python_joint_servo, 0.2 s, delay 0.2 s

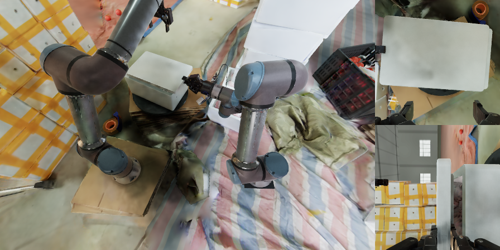R joints 99 -60 129 -245 -35 268, 451 56 401, 43 90 -4, -2 -3 -100, 20. L joints 61 -67 44 -67 -90 -6, 616 187 583, 0 0 -100, 37 93 0, 87. Camera -181 33 1061, 47 0 -88, 2 -100 1
right.servo_j([1.724, -1.044, 2.253, -4.284, -0.608, 4.675])
right.gripper.move(0.020)
left.servo_j([1.073, -1.167, 0.770, -1.168, -1.568, -0.112])
left.gripper.move(0.087)

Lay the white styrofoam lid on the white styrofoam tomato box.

right.servo_j([1.750, -0.993, 2.225, -4.310, -0.632, 4.681])
right.gripper.move(0.000)
